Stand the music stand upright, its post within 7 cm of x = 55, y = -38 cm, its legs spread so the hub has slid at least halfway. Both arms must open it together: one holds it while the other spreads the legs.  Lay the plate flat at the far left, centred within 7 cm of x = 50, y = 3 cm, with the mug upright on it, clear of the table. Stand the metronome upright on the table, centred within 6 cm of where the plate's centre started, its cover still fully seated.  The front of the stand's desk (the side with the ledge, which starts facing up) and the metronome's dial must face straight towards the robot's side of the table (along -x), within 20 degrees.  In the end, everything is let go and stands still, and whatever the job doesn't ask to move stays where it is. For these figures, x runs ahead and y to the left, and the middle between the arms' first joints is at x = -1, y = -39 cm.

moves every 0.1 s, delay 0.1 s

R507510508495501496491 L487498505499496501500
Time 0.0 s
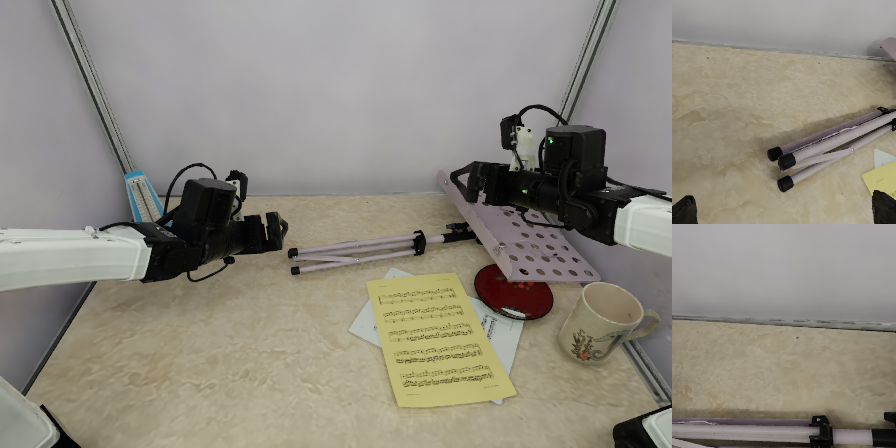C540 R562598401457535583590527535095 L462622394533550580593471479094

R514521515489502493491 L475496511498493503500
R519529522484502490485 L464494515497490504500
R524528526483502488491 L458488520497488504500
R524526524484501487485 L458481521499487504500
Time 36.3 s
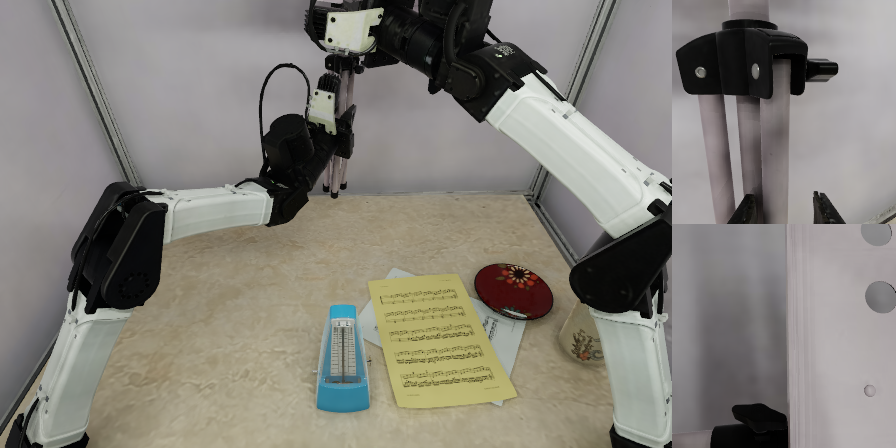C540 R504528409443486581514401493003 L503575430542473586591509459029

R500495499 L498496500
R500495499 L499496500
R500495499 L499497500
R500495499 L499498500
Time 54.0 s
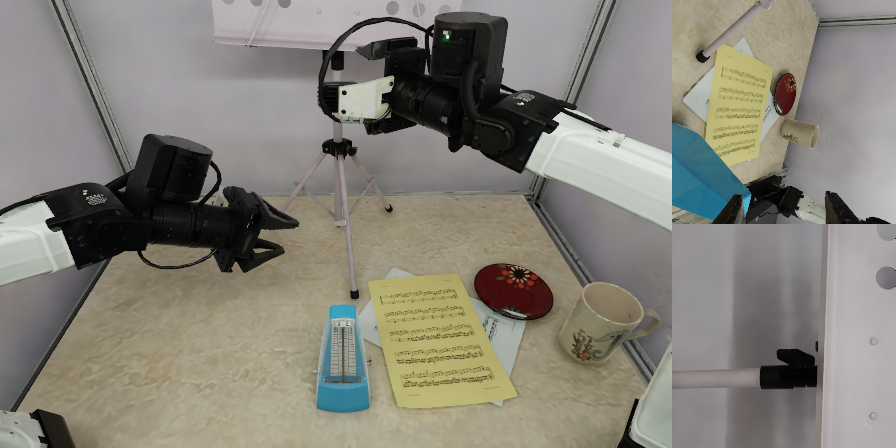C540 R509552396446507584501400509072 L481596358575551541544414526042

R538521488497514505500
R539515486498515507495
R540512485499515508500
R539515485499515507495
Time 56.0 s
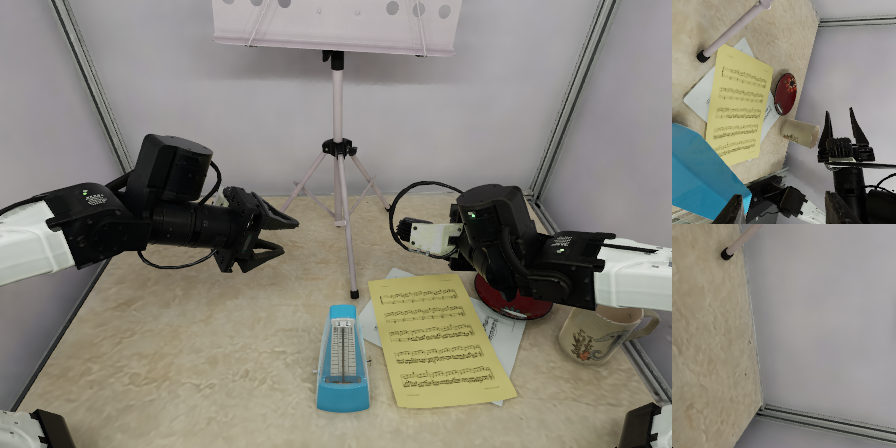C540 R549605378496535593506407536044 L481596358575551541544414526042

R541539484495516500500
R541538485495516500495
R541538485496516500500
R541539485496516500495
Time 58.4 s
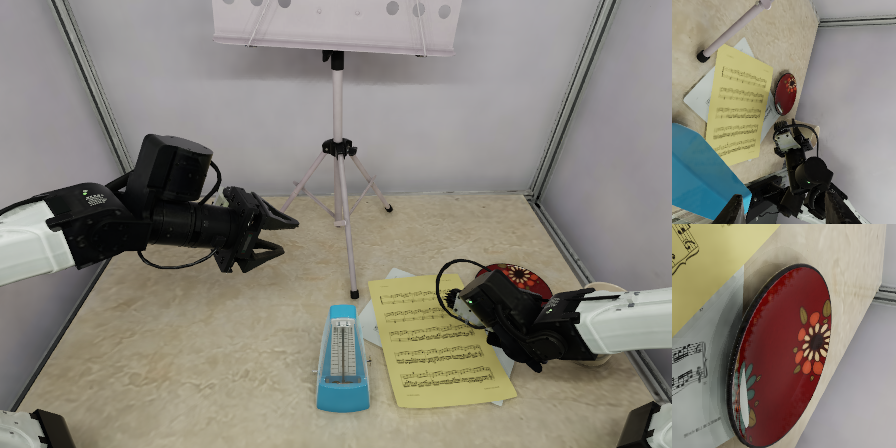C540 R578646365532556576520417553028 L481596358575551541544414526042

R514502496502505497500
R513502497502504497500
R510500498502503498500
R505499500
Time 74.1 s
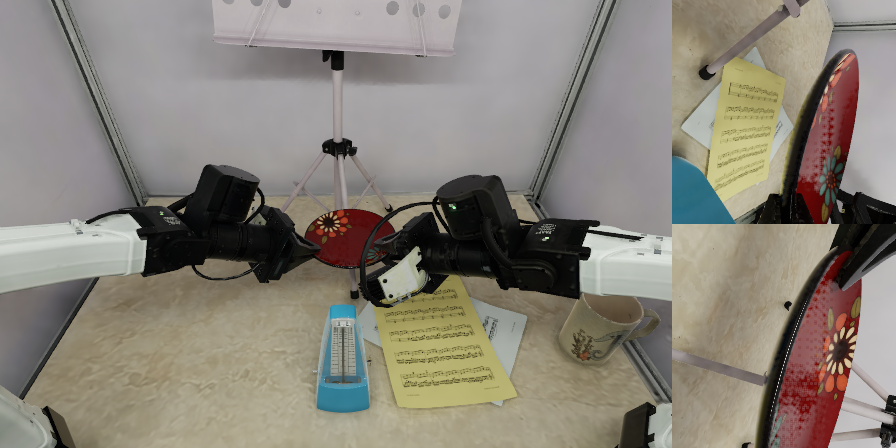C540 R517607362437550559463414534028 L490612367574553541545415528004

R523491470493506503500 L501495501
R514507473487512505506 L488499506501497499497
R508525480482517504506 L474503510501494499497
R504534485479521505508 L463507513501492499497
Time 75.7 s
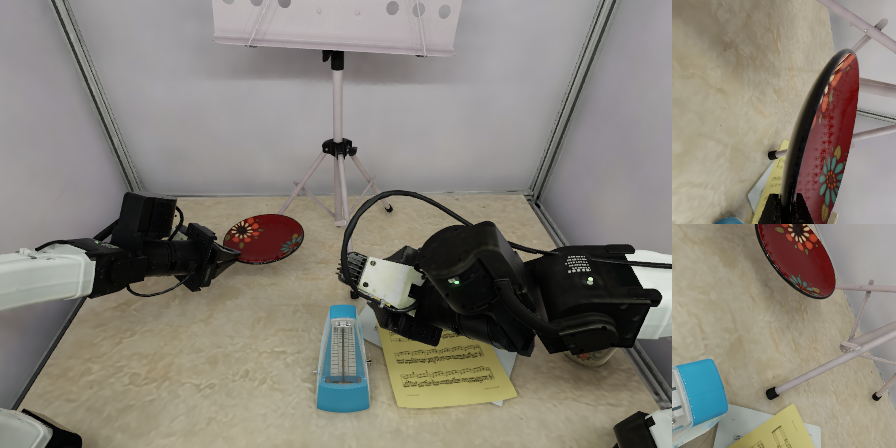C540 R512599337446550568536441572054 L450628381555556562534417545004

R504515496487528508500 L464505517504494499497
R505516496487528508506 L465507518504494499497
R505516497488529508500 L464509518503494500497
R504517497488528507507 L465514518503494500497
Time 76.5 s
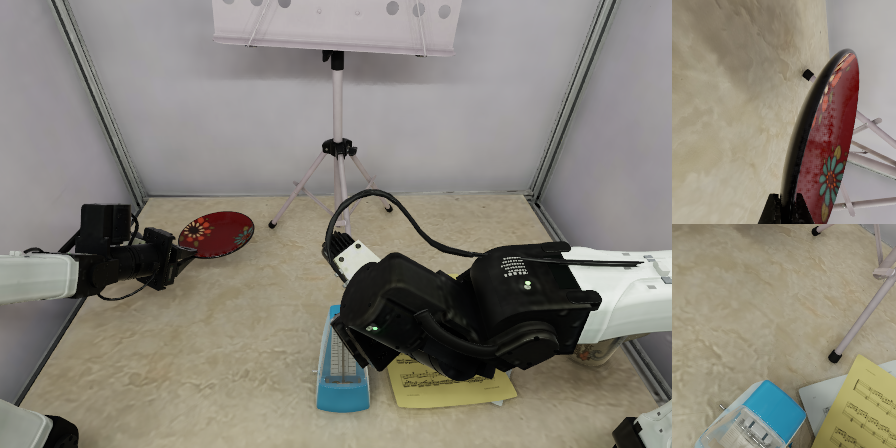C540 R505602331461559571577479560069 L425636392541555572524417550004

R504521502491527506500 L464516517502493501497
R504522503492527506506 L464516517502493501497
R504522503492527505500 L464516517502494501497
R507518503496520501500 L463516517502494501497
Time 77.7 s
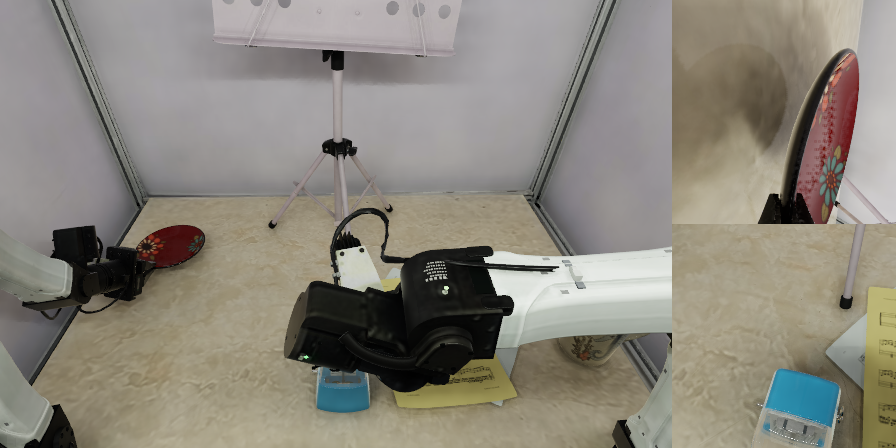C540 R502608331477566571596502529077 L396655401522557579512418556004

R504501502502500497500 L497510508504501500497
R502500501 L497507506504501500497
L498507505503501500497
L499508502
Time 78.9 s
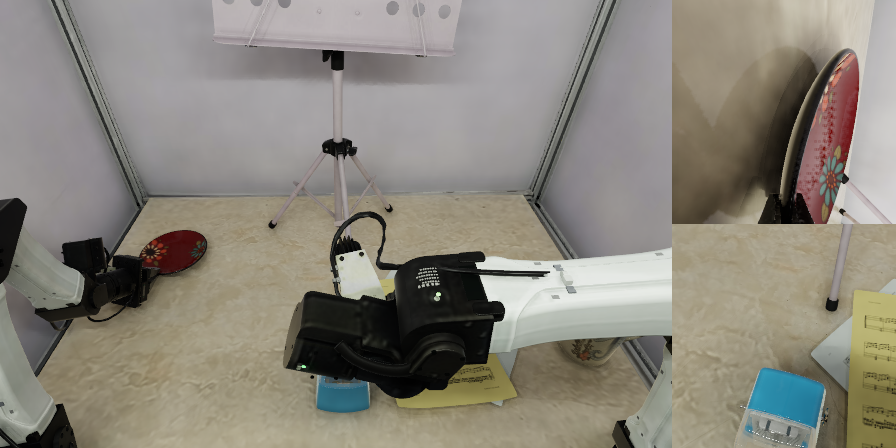C540 R503609331480566573596497529077 L395662404522555581512416553004

L500503499
L500503499
L501503499
L501503499
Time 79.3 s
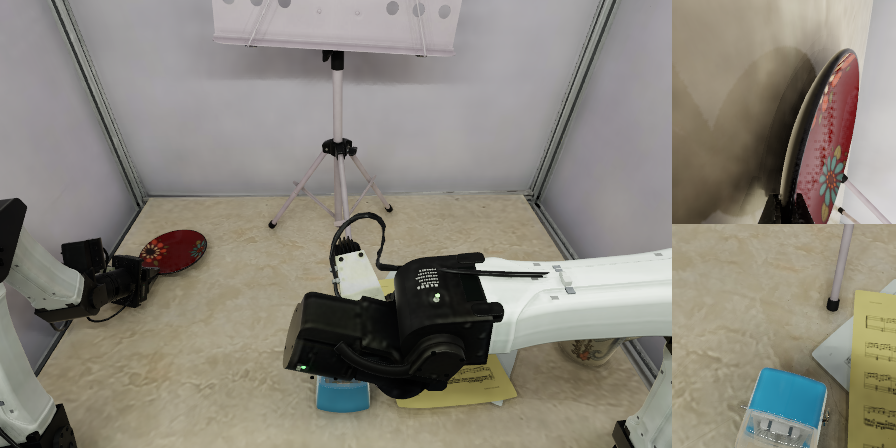C540 R503609331480566573596497529077 L395662404522554581512416553004

hold
hold
hold
hold
R499505505500507500500 L500498500500500501523
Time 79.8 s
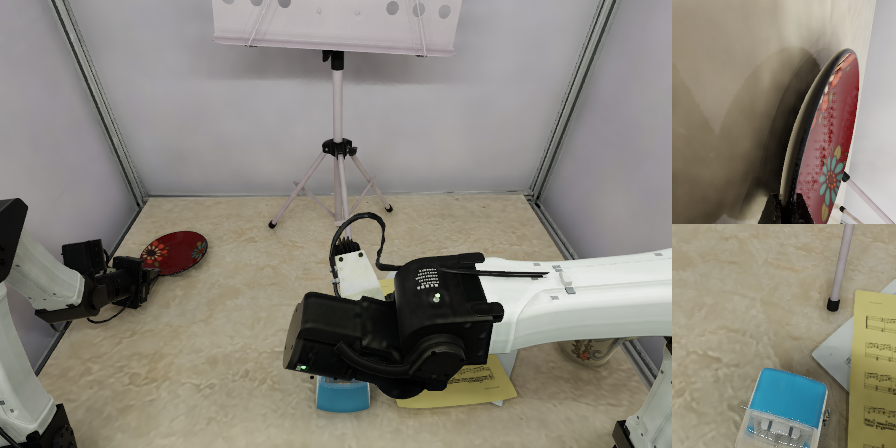C540 R503609331480565573596497529077 L396662404523555581512416553004

R497512510500514500500 L500497499500500500523
R495519514500520500500 L499494497500500500534
R493525517500524499500 L499495493498500500516
R499532521501523498500 L497494486497499500517
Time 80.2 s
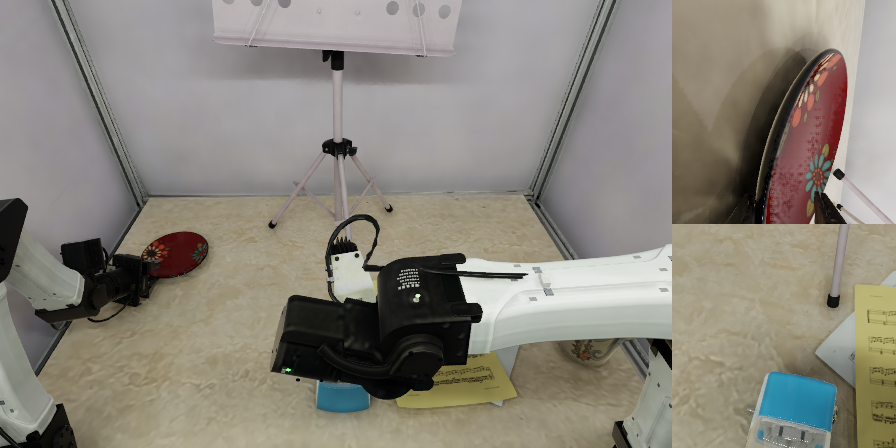C540 R501611332484566573598500521077 L396661405524552582513415550035

R504533524502520498500 L495495480496499500508
R507533523502514498500 L493495471495499500505
R505530521503509498500 L493496467494499500500
R504529517503506498500 L494500468492499499500
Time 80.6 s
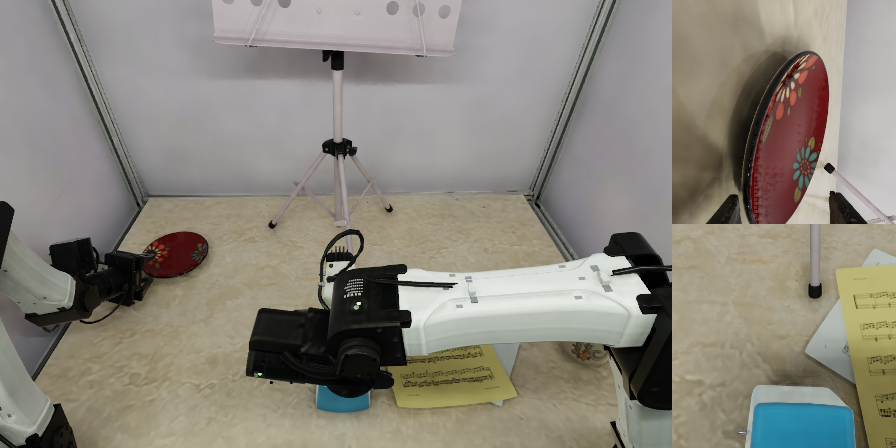C540 R500620337496567574600499505077 L394656402523549584514413547047

R501523512503504498500 L497500473492499499500
R498515509503503499500 L500501478491500499500
R498510507503502498500 L501504479490500498500
R500510507502502497500 L501506480489499498500
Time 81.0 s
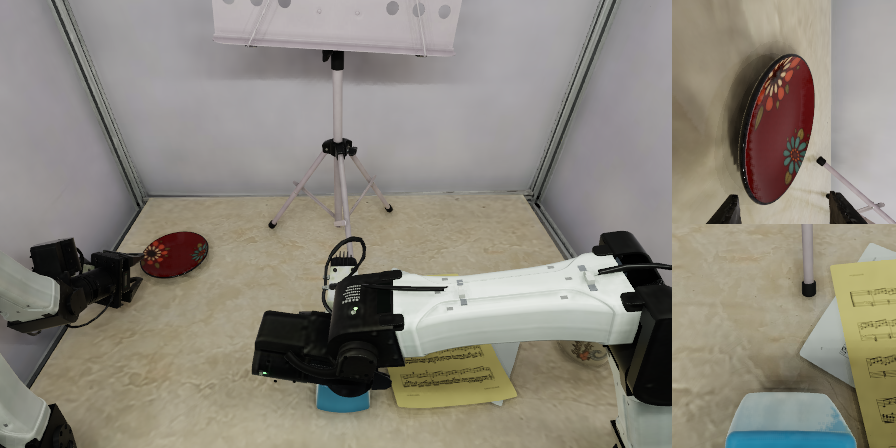C540 R501624339498567574600500503077 L392650397523547585515412545047

R501510507502502497500 L501508481489499498500
R502510507502503496500 L501510481489499498500
R502510506502502497500 L501510482489499498500
R502507504502502497500 L500508482489498498500
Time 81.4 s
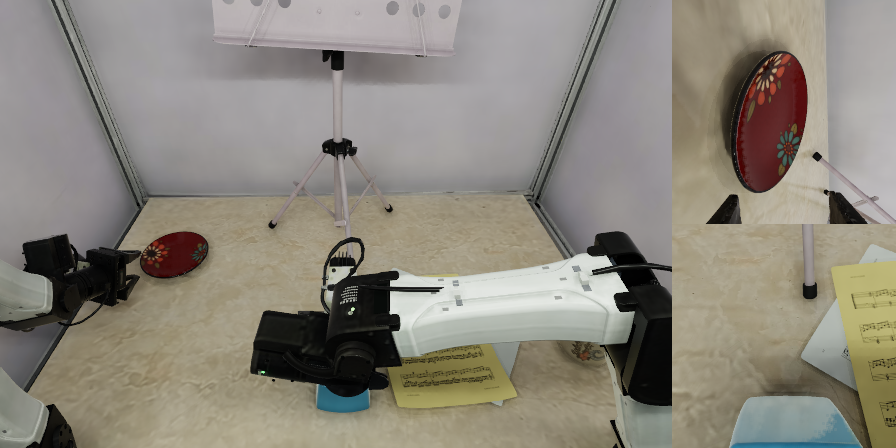C540 R501625340499566575600499502077 L392647396523547585515412545047

R501501501 L501510483490498497500
R501497500 L501512485490498497500
R501497500 L501515486490498498500
R500498499 L501517486489498497500
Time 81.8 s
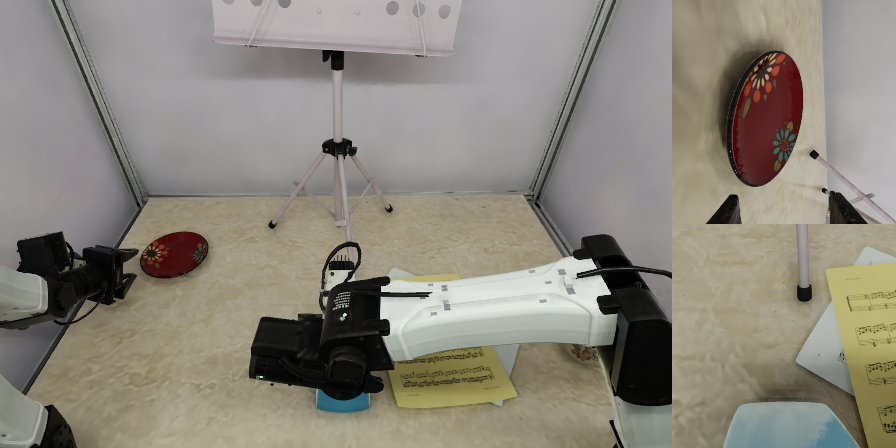C540 R501627341501565576600497501077 L392645395523547585515412545047

R499498499 L501516487490498498500
R499498499 L501516487490498498500
R499498499 L501514488491498498500
R499498499 L500513490492498498500
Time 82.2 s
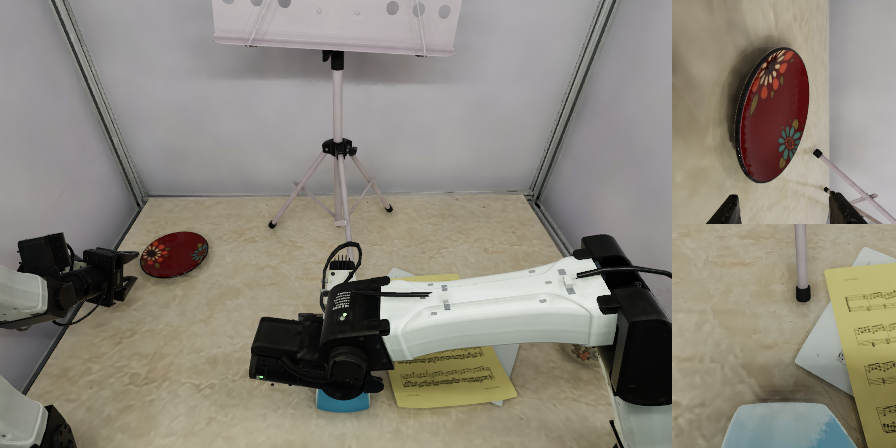C540 R501627341501565576600498500077 L392647394524550584514413547047

L500511492494498499500
L499509495495498499500
L499506497497499500500
L499502499
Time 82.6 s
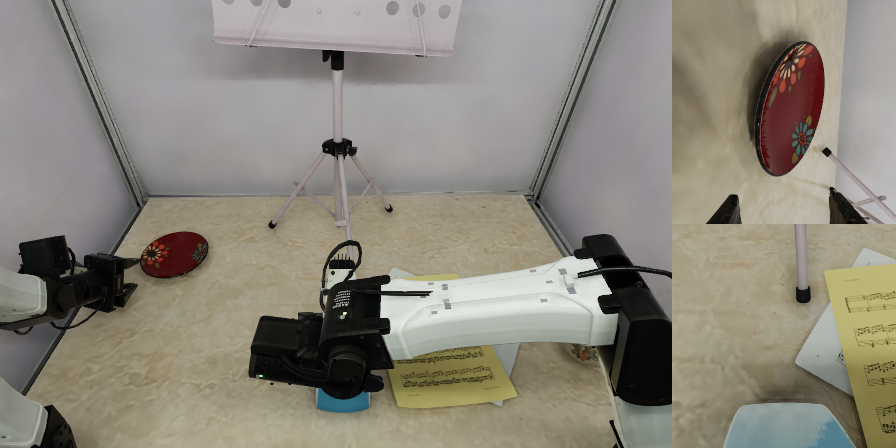C540 R501626341501565576600498500077 L393649391524554581513416552047

hold
L499498502
L499498502
L499498502
L499498502
L499498502
L499498502
L500498502
L500498502
R500500500499500500460 L500498502
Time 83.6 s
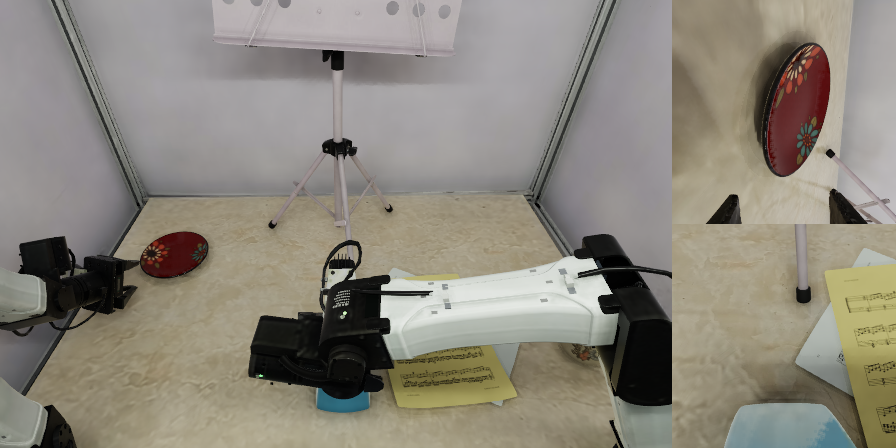C540 R501626341501565576600498500077 L392650391523555580513417554047

R500500500499500500460 L500498502
R500500500499500500460 L500498502
R500501499499499500460 L500498502
R500501499499499500460 L500498502
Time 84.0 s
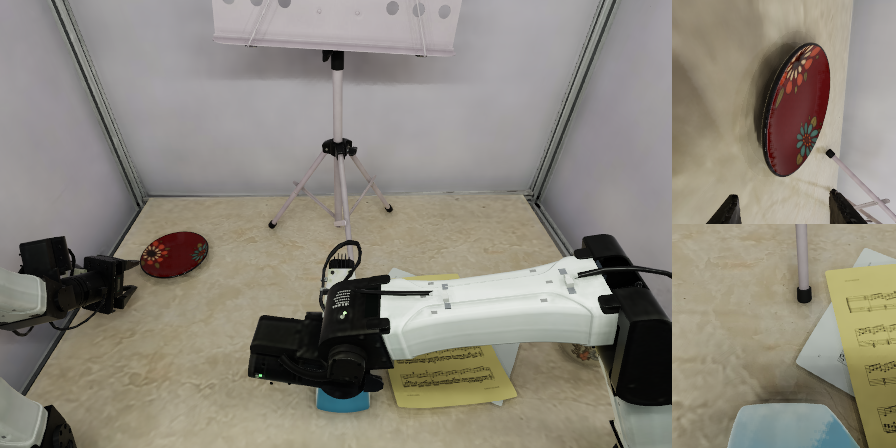C540 R501626341501565576600498500052 L392650391523555580513416553047

R500501499499499500460 L500498501
R500486499501500503490
R500472499502500505490
R503459502503500508490
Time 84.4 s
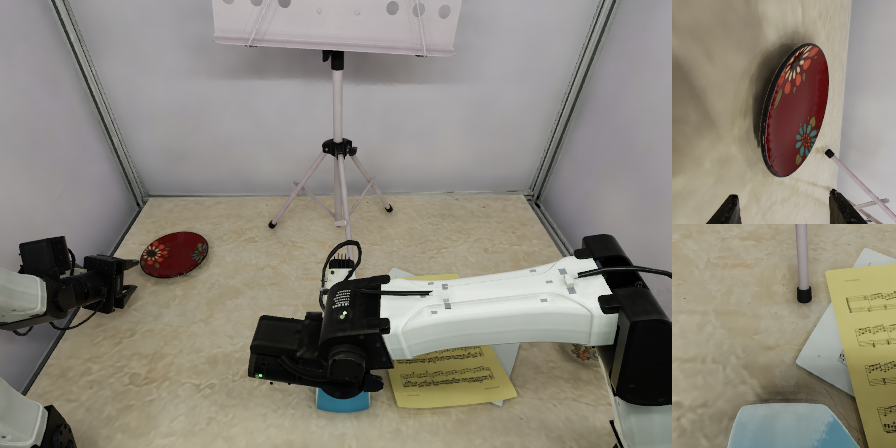C540 R501626341501565576600498500052 L392650391523555581513416553047

R506446505504500510490
R518447514505500510490
R529448519506500511490
R540454526506500509490
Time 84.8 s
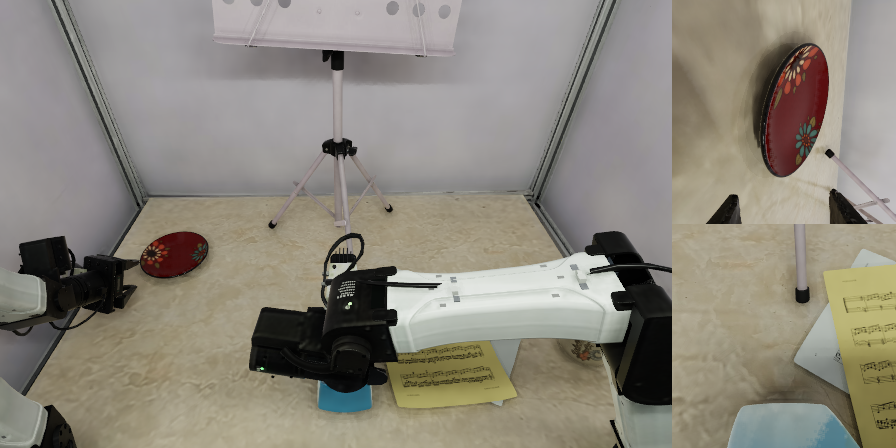C540 R502622341500566575600499501052 L392650391523555581513416553047

R546465530505501507490
R541474530505500505490
R536480528504499506490
R533481527505498506490
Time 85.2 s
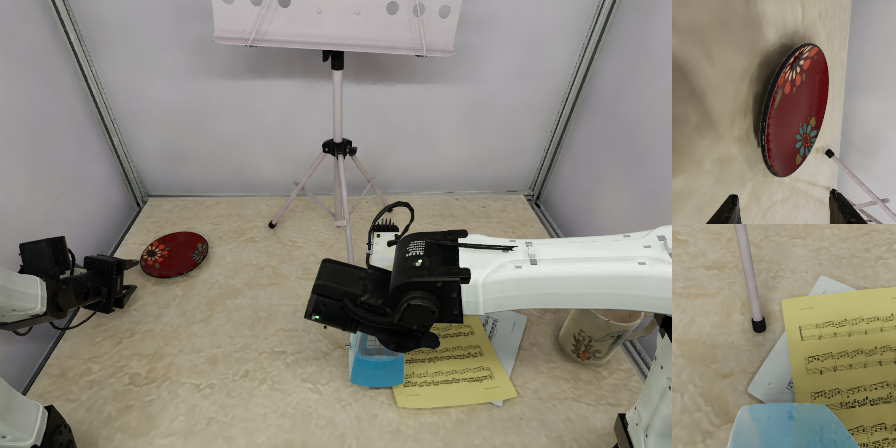C540 R517617348501566575600498500052 L392650391523555581513416553047

R532479527505498508490
R532477528506499508490
R531477528506499508490
R531478528506498508490
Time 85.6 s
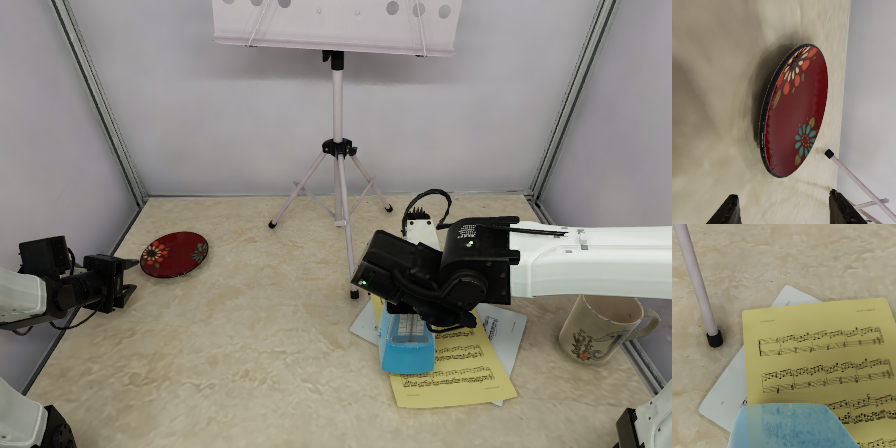C540 R530617355503568573600497499052 L392650391523554581513416553047

R531480528506498507490
R531480528506497507490
R529480529507497507490
R528480529507497508490
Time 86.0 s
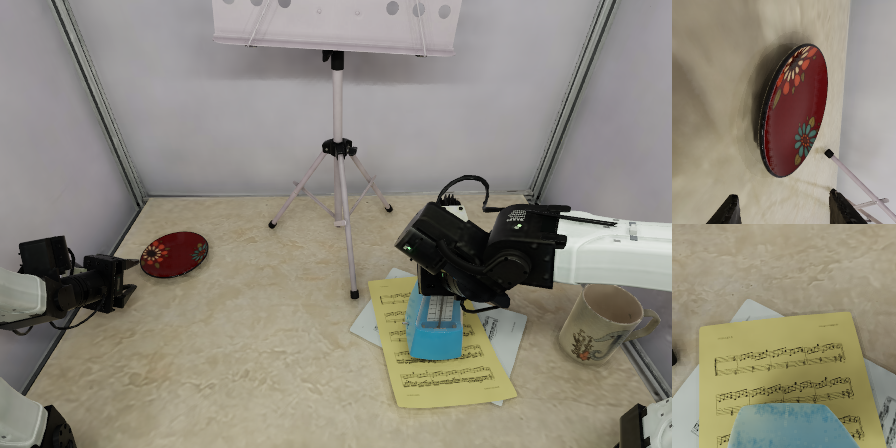C540 R543617362504569572600496499052 L392650391523554581513416553047

R527479529508497508490
R527479530508497508490
R526478530509496507490
R526478531509496507490
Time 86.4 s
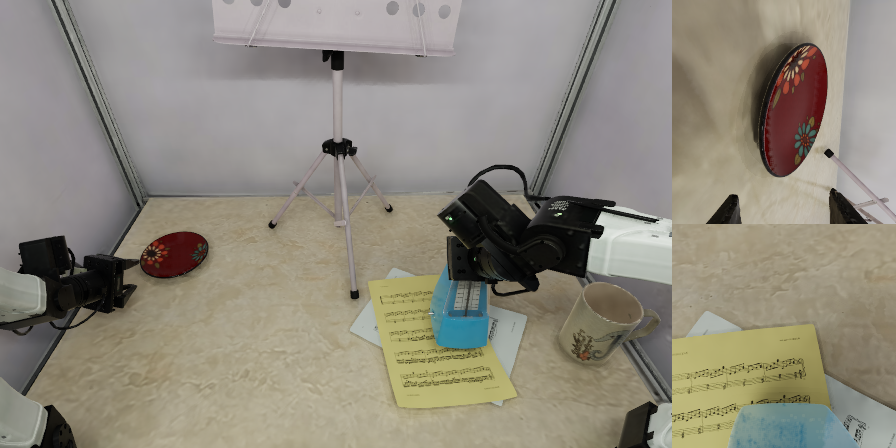C540 R556617368505571570600495497052 L392650391523554581513416553047

R525477532510495507490
R525477532510495507490
R524476533511495507490
R524474534512494507490
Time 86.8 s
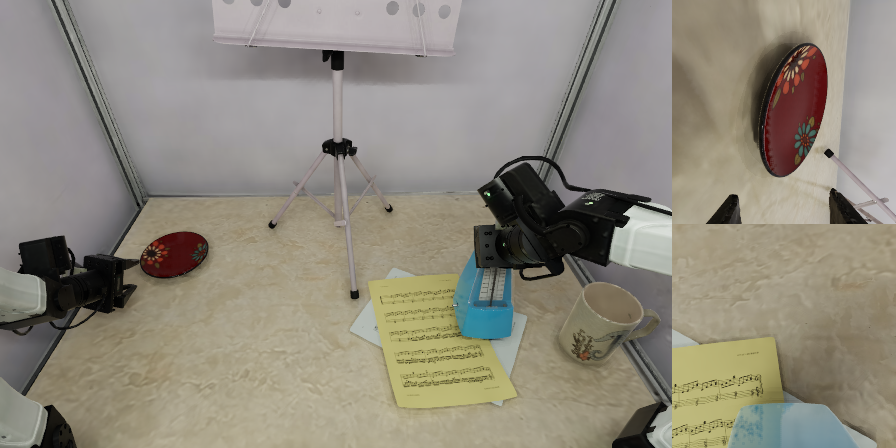C540 R569619375507573568600494496052 L392650391523554581513416553047

R524473535512494507490
R524472536513494507490
R524471536514494506490
R523471538515493505490
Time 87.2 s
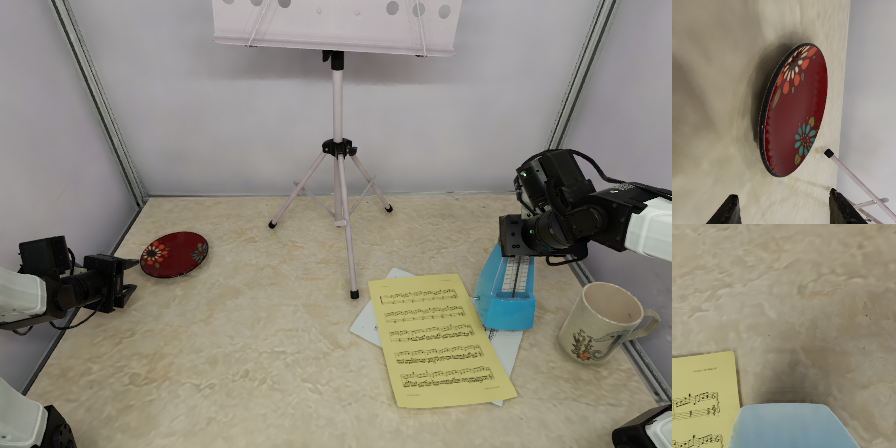C540 R582620381507576565600495495052 L392650391523554581513416553047

R523471540515493505490
R523474542515493504490
R522476543516493504490
R510471538517493503490
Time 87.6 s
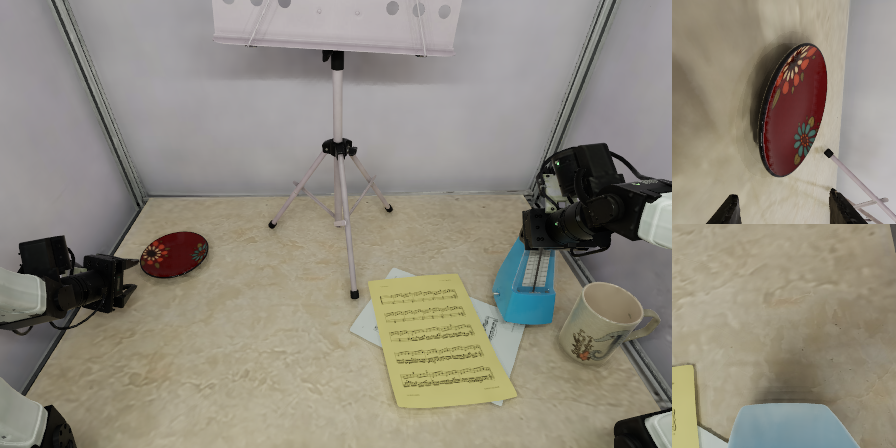C540 R593622385506578563600496495052 L392649391523554581513416553047

R500475534519493503490
R492478530520493503490
R491484528519494504490
R491489524517495503490
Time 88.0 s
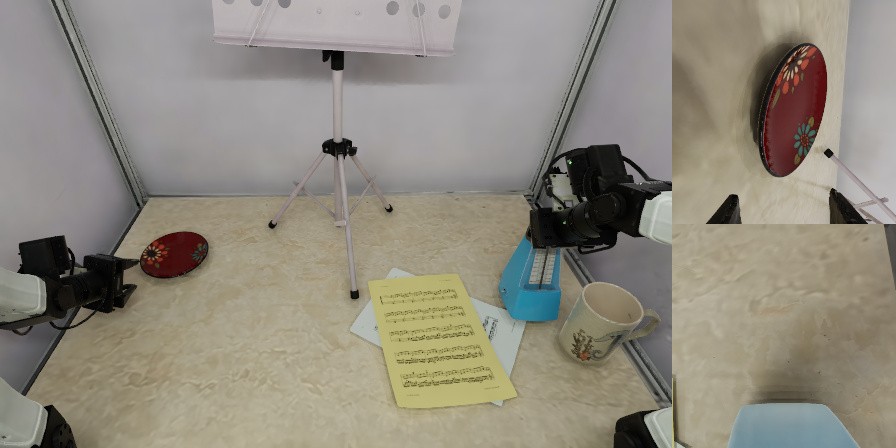C540 R597624389504577564600497497052 L392649391523554581513416553047

R493490522516496503490
R493492520514496503490
R494494518513496503490
R494496515511496503490
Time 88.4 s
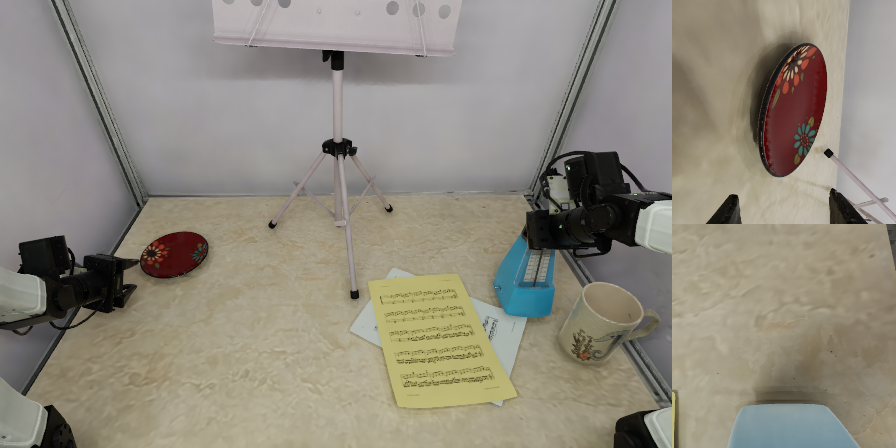C540 R596625391503573568600497498052 L392649391523554581513416553047

R494498513510497503490
R495501511508497502490
R495503510507497502490
R495503509506497502490
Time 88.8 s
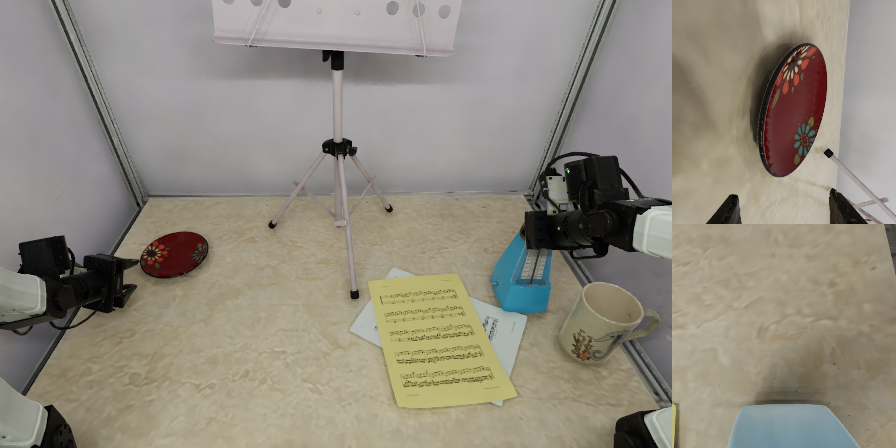C540 R596626393502570571600498499052 L392649391523554581513416553047

R495502508505497502490
R495502507504497502490
R495502506504497502490
R495502506504497502490
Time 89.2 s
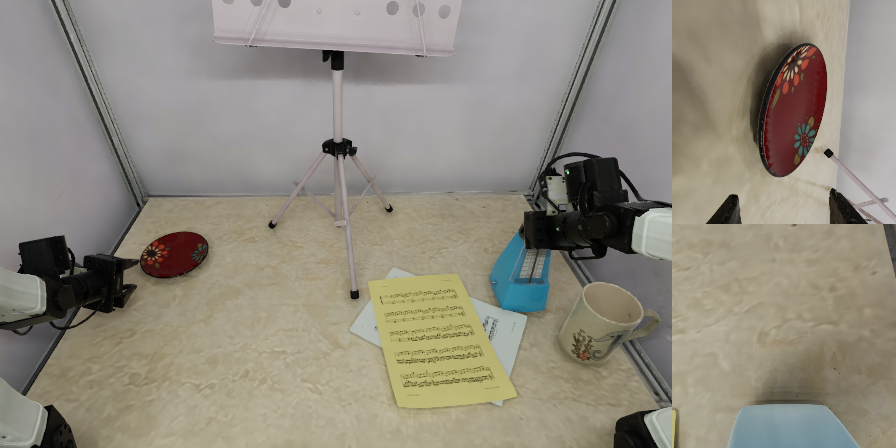C540 R596626393502569572600498499052 L392649391523554581513416553047

R495502506504497502490
R496502505504497502490
R497501504503498502490
R498501502
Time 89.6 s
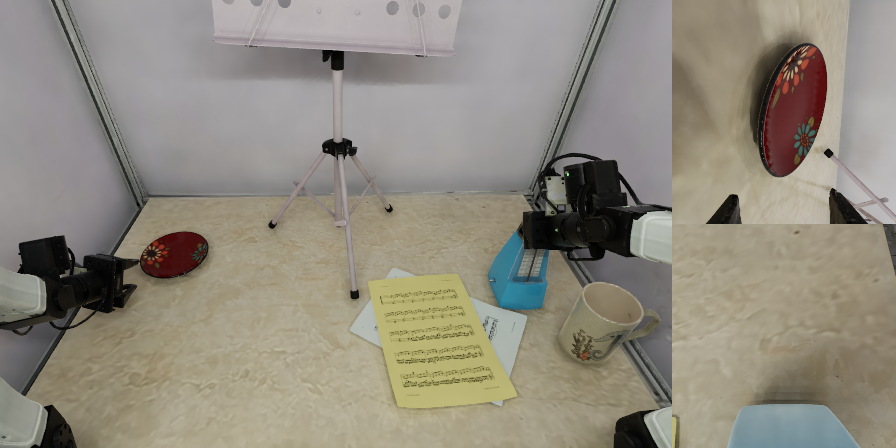C540 R596626394501567574600498500052 L392649391523554581513416553047

hold
hold
hold
hold
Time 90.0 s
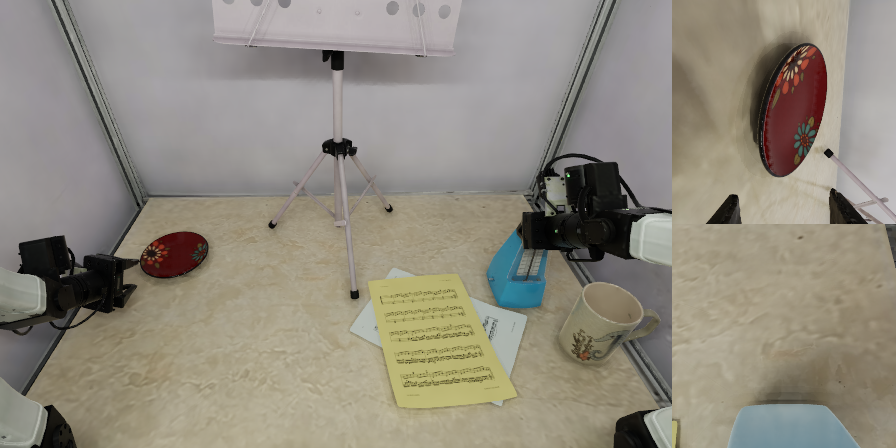C540 R596626395500566575600498501052 L392649391523554581513416553047

hold
R498500499499500501524
R498500499499500501524
R499500499499500501523
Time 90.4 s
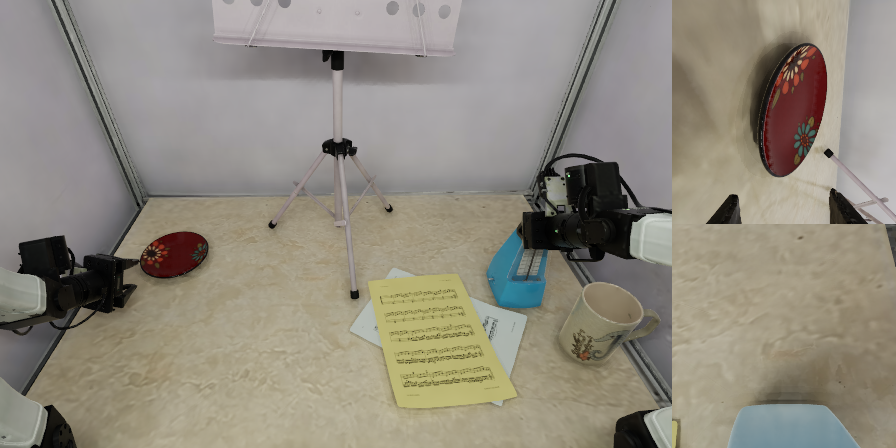C540 R595626395499566575600499501063 L392649391523554581513416553047

R502499499
R503497499
R503497499
R503497499
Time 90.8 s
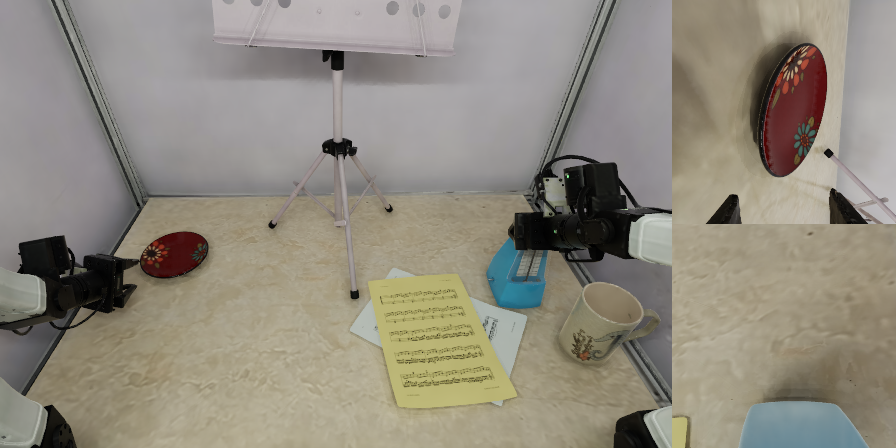C540 R594627395497567575600501502075 L392649391523554581513416553047

R502482498
R502467497
R502452497
R502438498504501499500
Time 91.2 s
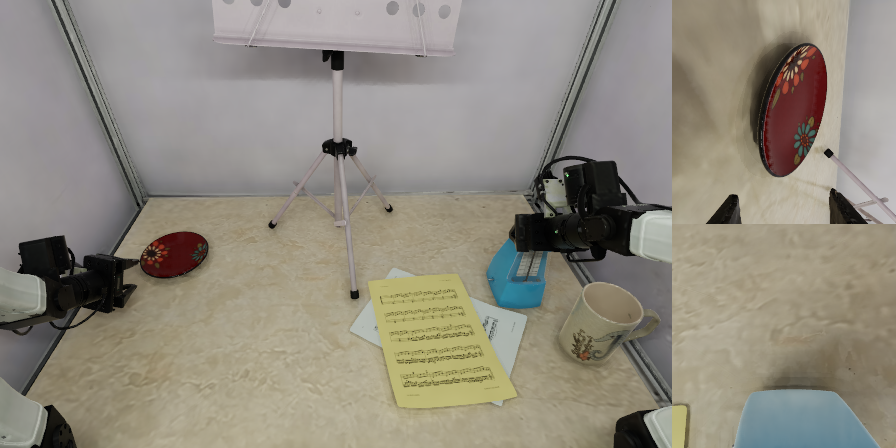C540 R594626393498569572600501502075 L392649391523554581513416553047

R502438496504501499500
R502444492
R505462480496503499500
R508476470493505499500
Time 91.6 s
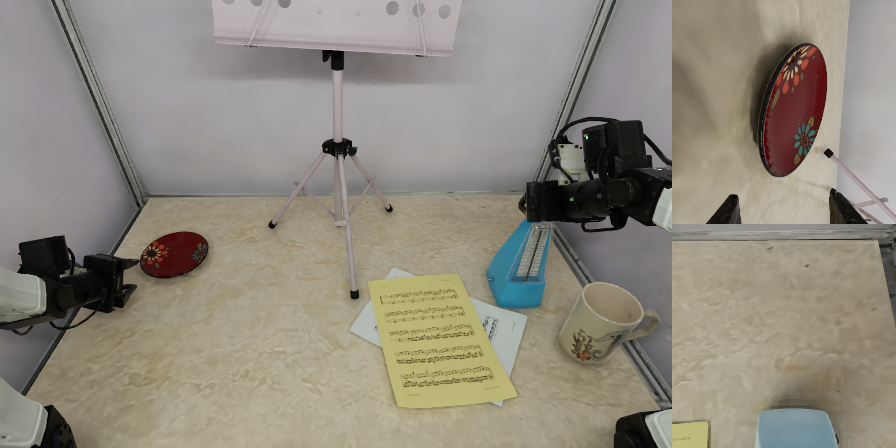C540 R594608394497566575600501502075 L392649391523554581513416553047

R511493459489507499493
R513504454488508500493
R514509453488509500491
R515513452487509500495
